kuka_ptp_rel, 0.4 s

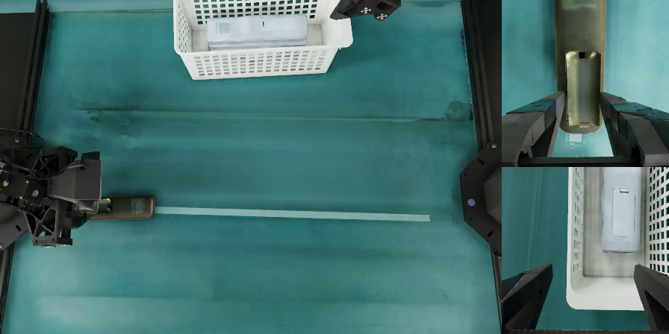R joints -47 2 5 28 65 -60, 262 -113 228, -5 52 -85, 100 8 -1, 56. L joints -12 -32 71 7 35 -22, -28 285 48, 0 -30 -96, -100 -7 2, 23. Camera -164 3 809, 26 0 -96, 1 -100 0

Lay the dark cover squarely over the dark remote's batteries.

R: PTP_REL {A1 -0.13, A2 -0.06, A3 0.10, A4 0.04, A5 0.01, A6 -0.14}
R: GRIP(56.4)
L: PTP_REL {A1 -0.06, A2 0.09, A3 -0.11, A4 -0.02, A5 0.03, A6 -0.12}
L: GRIP(17.0)
